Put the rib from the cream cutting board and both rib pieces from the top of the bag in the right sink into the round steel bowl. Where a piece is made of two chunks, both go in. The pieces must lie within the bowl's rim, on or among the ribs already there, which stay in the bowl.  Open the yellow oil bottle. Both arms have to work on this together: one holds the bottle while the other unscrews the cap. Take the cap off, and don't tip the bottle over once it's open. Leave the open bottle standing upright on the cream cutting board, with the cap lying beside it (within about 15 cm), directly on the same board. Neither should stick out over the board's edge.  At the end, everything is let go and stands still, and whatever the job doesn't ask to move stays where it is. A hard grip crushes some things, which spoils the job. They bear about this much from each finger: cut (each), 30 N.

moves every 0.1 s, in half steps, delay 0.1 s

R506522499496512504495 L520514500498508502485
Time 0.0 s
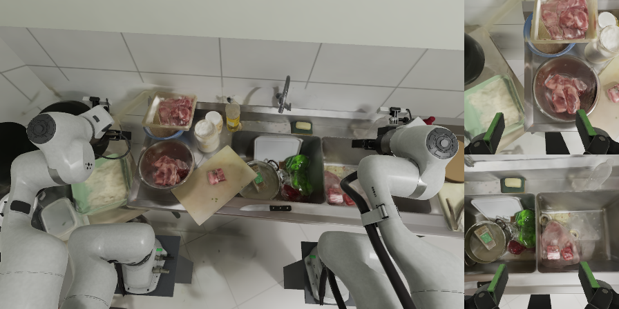C563 R617701361505588548600498492091e592657213 L396699371503588548600500494091e405657221

R512546497491522509495 L540526499494516503485
R521572496486534515495 L563542499491524507486
R526588499484542516500 L579552499489530509500
R528594503482548516500 L587556500487532509500
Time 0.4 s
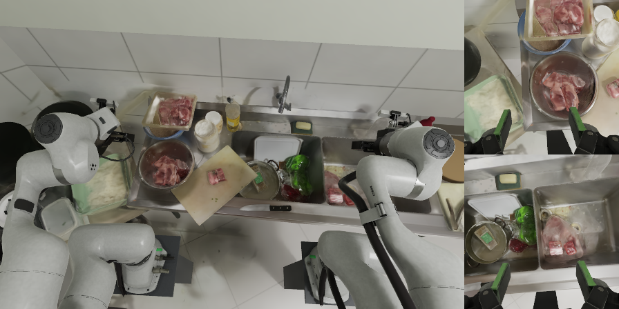C563 R619709359506590542598503480086e590655215 L402703371504589545599503486076e402656222

R525596507482550518500 L588556502487534509500
R525596507482550518500 L588556504487534507500
R525596507484548518500 L588556506487534507500
R525596507484548518500 L588556506489534507500
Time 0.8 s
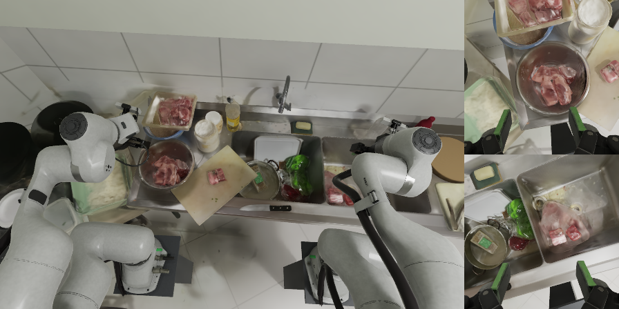C563 R623723358507595532590508457086e587649223 L414711370506592538595506470076e398653226

R523596507484548520500 L588556508489534507500
R523596507484550520500 L590558508489534507500
R523598507484550520500 L590558508489534507500
R525598507482550518500 L590558508489534507500
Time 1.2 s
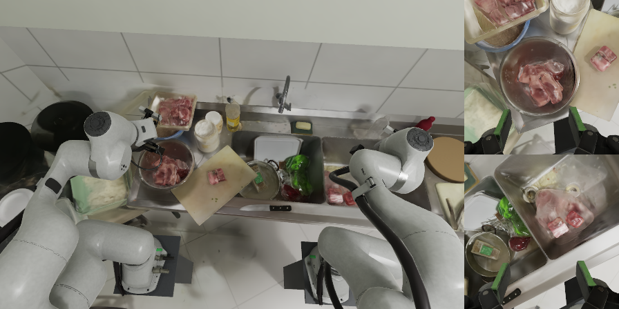C563 R627737357504597523576512436086e586641235 L425719369507595531589508455076e394648233

R525598507482550518500 L590558508489534507500
R523598509482548520500 L590556508487534507500
R525598511482548520500 L592554509487534507500
R527596513482548520500 L593552511487534507500
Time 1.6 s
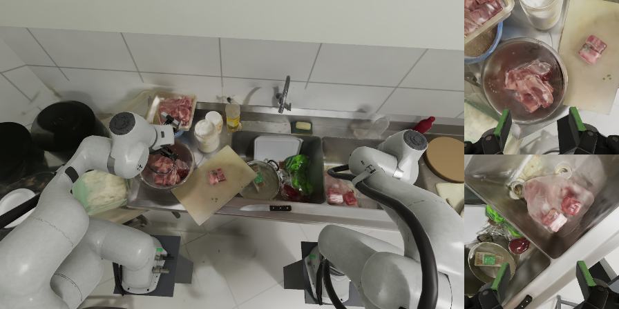C563 R630751356499599513558511419086e589634249 L437728368507597524580509441076e393642242

R528594515482550520500 L595550513487534505500
R528594515482550518500 L595550513487534505500
R528596515484548518500 L595552513485534504500
R528598515484546518500 L595554513485534506500
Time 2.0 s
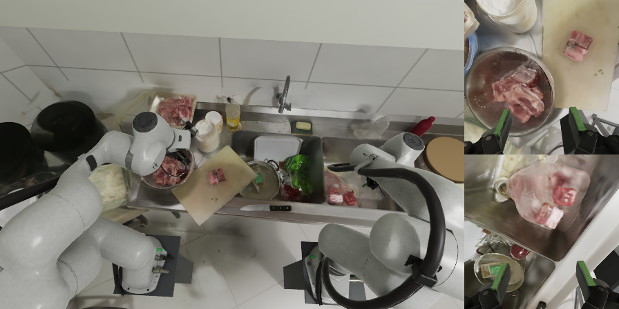C563 R633765355492600505537508407086e595631266 L448736368506598517569508428076e396636254

R526600515484546518500 L595554513485534506500
R525600513484544516500 L595558513487534507500
R524602515484542516500 L595560513487532505500
R521602512486538515500 L591566513487530505500
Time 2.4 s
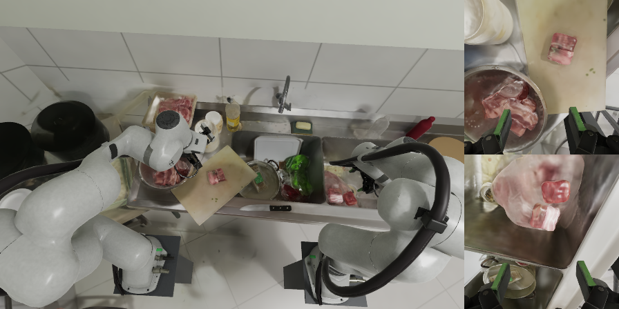C563 R635778355484599500516503401086e603631283 L460744368504599510556506418076e401632268

R519604512488534513500 L587568510487530505500
R515604512489530511500 L581574511487528505500
R509606511491526509500 L577578511489526505500
R505602511493518507500 L567584512492524503500
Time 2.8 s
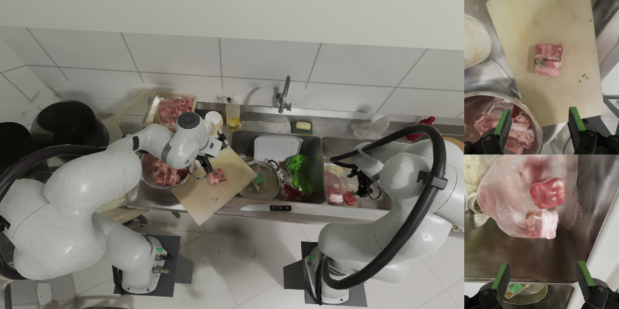C563 R636793354478597497500497400086e610636299 L470754367502600504545503411076e408630281

R501594512496512504500 L557582513494520503500
R499572512498508502500 L541564515496516504500
R496554514 L530556516498512502500
R496538514 L524546515500510502500
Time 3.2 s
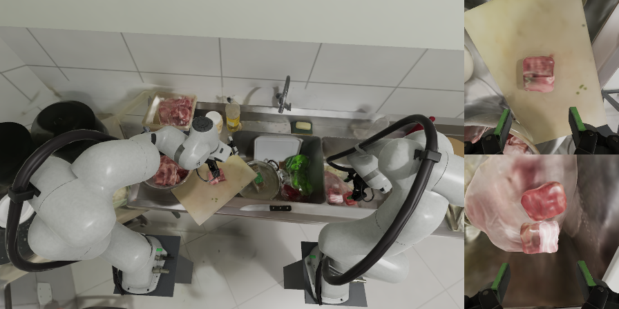C563 R635804354476597495494493400086e615641310 L476765367500600499539499408076e415631292

R498528514 L519540512502508500500
R499524512 L517536510502508500500
R501520510 L515528510502506500500
R501514510 L513524510502506500500
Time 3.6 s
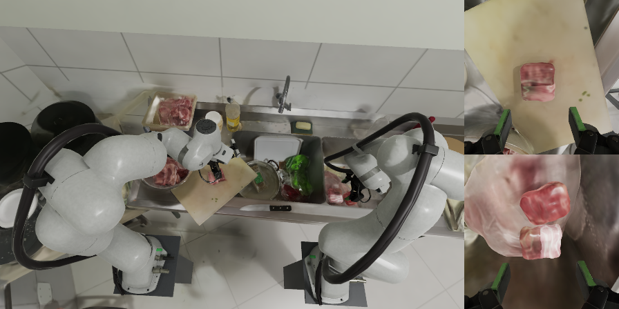C563 R635807354476597495494493400086e616644314 L478770367500600499537499407076e417632297

R503510510 L511522511504506500500
R503508510 L511522511504506500500
R503506510 L511524509
R503506510 L509524509
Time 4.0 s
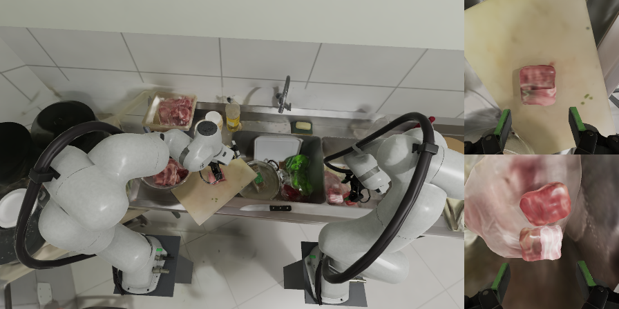C563 R635808355476597495494494400086e617644315 L478773368500600499536499407076e419633299

R501506508 L509520507
R502506504 L509514507
R500504502 L509508509
L509504509
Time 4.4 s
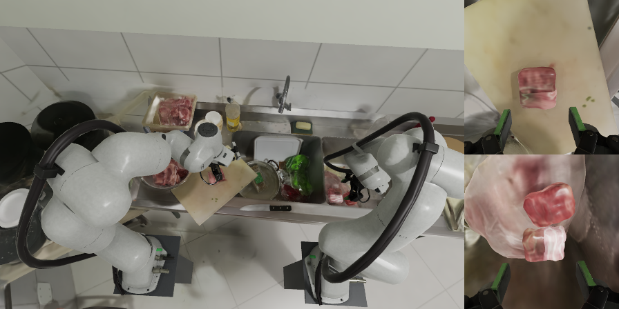C563 R635809355476597496494495400086e617645315 L478775368500600499536499407076e420634301

L509504509
L507504507
L505504505
L504502502
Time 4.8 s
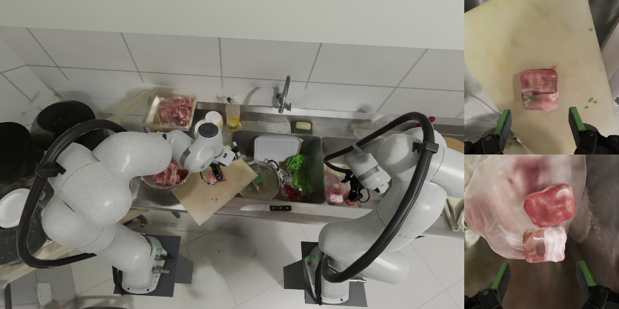C563 R635809356476597496494495400086e617645315 L479775369500600500534500406076e420634302

hold
hold
hold
hold
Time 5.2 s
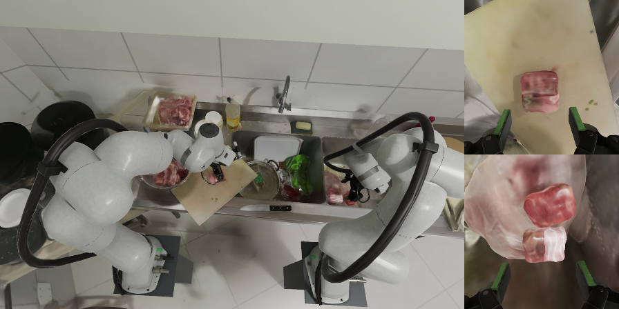C563 R635809356476597496494495400086e618645316 L479775369500600500535500406076e421634303

hold
R494516497500502500500 L498518498
R490534497500504500500 L496538498
R485556492 L496562498
R481576488498504502500 L495578495
R483580488 L493580495
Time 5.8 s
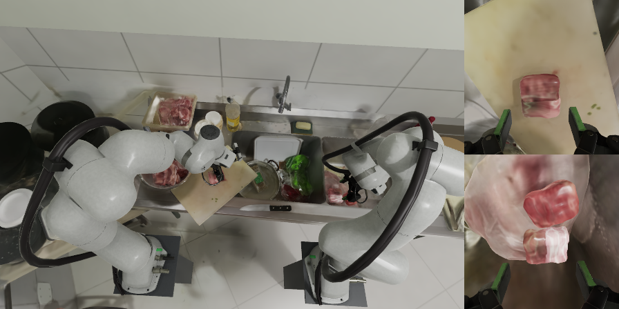C563 R633813355476597498492496400086e619648319 L480781369500600501534501406076e423636306

R487578494 L491576495
R492566499 L490560497
R494552503 L492544499
R498534504 L494524499
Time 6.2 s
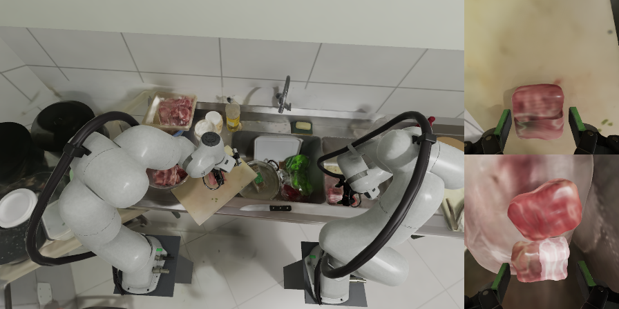C563 R631823354475597497491494401086e624654324 L479791368500600500534500406076e426639313

R499520506 L496510502
R502510504500500500481 L498500504500500500481
R502504504502500500481 L498498504502500500481
R502504502500500500482 L498498504500500500482
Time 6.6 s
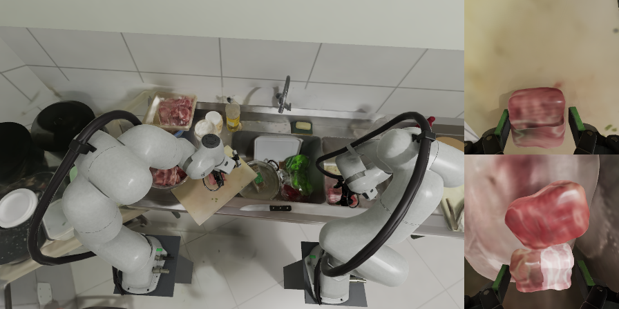C563 R631825354475597497491495401069e625656326 L479793368500600500534500406061e427640315

L496498502
L496500502
L496500502
L496500502
L496500502
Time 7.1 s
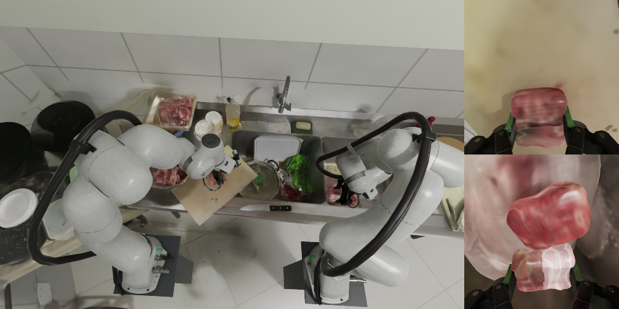C563 R631825354475597497491495401067e625656326 L479793369500600500534500406058e427640315

L496500500
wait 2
R500480500 L498478498
R500458502 L498458498
R500420504 L496422498
R499382506 L494386497
R492344513502498500500 L486358496
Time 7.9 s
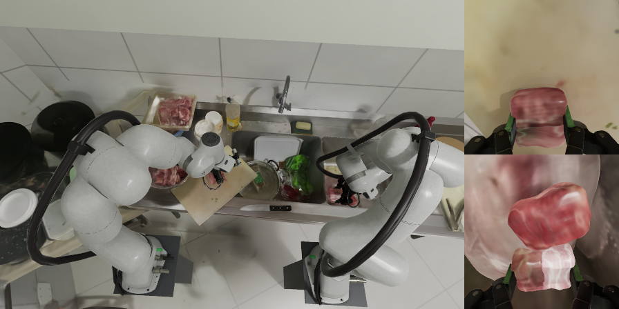C563 R632823355475597496491494401067e623654324 L479789370500600499535499406058e425639312

R485358506 L487380492
R474348499504496500500 L479378490
R465358492504490500500 L473402487
R460362493504486502500 L470418484
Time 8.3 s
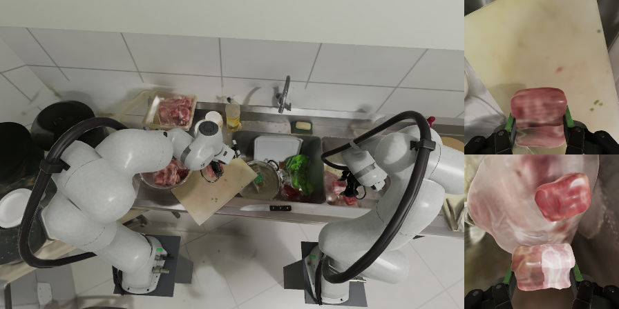C563 R632806360475597498494496400067e616644315 L478773371500600500535500406058e420634302

R458370495506486503500 L470430484
R452376500508482503500 L476452483
R449382504510478503500 L482466480
R447390506510476503500 L486478480
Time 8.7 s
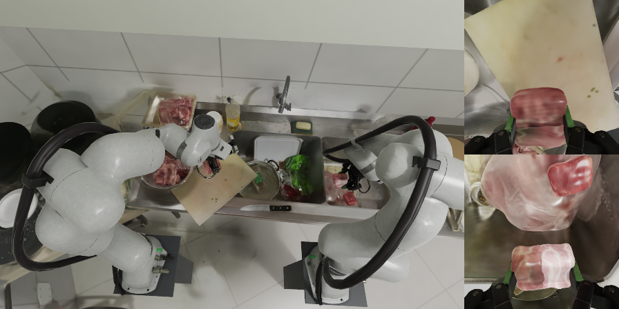C563 R627792364473596499504500400067e609637304 L475767372500600500535500406058e417632297

R445396508510474501500 L488482481
R447404506510474501500 L490482481
R451414502510474501500 L490482483
R458424499508476503500 L492482485
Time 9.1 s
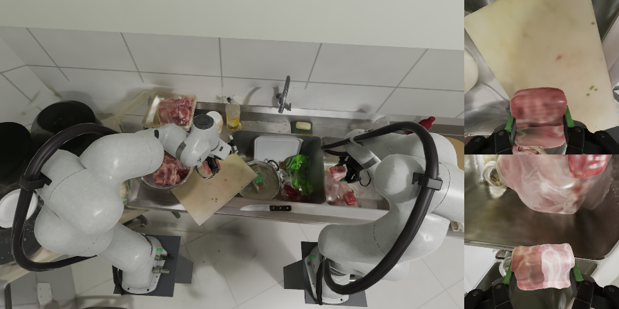C563 R621781369472596500515505401067e605634296 L475766371500600499535499406058e416632295

R468438494506482501500 L493484489
R475446493504484500500 L497490492
R477450493504486500500 L498496496
R477452493504488500500
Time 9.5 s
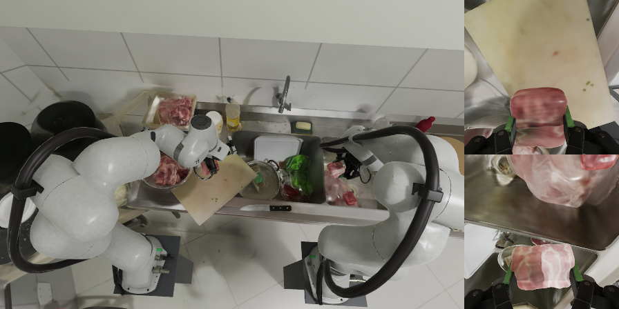C563 R618777370471596501522507403067e603632292 L473764369500600500534500406058e414631292

R478450495504488500500 L502504502
R478450495504490500500 L504504504
R480450496504490500500 L504504504
R480450496504490500500 L504504504
